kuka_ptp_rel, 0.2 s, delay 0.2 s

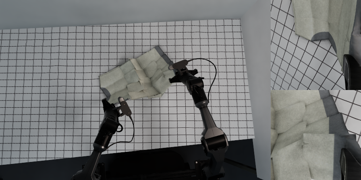R joints 14 118 -104 6 50 -7, 512 -164 154, 45 16 -88, 31 -95 -1, 12. L joints -29 87 -72 12 58 36, 341 180 207, 42 2 -90, -83 -40 -40, 12. Camera 240 65 1461, 14 0 -99, -4 -100 0

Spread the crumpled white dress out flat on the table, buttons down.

R: PTP_REL {A1 1.33, A2 -3.65, A3 1.95, A4 -5.07, A5 -2.73, A6 7.67}
R: GRIP(0.0)
L: PTP_REL {A1 3.84, A2 -1.31, A3 -0.18, A4 -0.57, A5 -5.34, A6 7.97}
L: GRIP(0.0)
